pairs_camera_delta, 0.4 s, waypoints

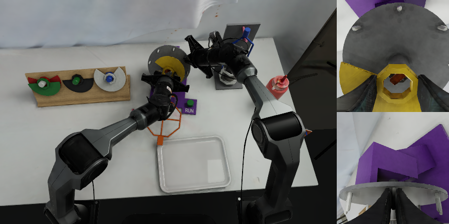R 72 -198 845, -52 -15 84, 52 73 45, 5. L -3 -139 838, 11 -57 81, -97 -25 -5, 42. Camera 871, -1 -42 -91

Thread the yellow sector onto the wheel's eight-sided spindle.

R: position x=-2 y=+1 z=-1 rotation rx=-0.5 ry=-0.3 rz=-0.3 grip=-5 | L: position x=-2 y=-2 z=+5 rotation rx=-1.0 ry=-0.2 rz=-0.5 grip=-12
